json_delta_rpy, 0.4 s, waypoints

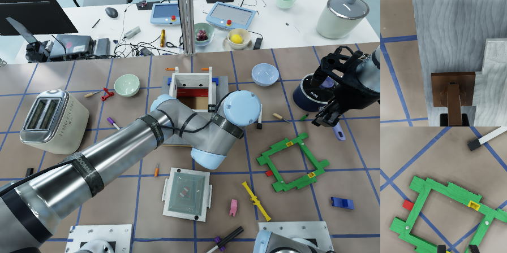R 399 -367 334, 0 0 -100, 75 -66 0, 21. L 524 -131 197, 50 -3 -86, 6 100 0, 11. Camera 182 -28 795, 41 4 -91, -2 -100 -6

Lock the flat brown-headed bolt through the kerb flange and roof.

{"right": {"position": {"x": 0.1, "y": -0.1, "z": -0.1}}, "left": {"position": {"x": 0.0, "y": 0.0, "z": -5.3}, "rotation": {"roll": 0.0, "pitch": 0.0, "yaw": -0.1}, "grip": 0.00}}
